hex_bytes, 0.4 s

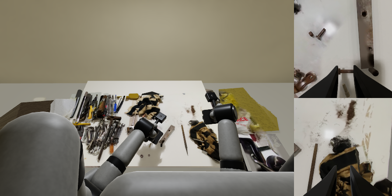R 296 597 444, -7 84 53, 99 0 13, 19. L 41 692 396, 28 90 33, 78 0 -63, 22. Base. Camera 738, 0 71 70, 100 0 0

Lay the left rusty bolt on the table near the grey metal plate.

800800800800800800C8A738A6C7B07D47E8808FFF800800800
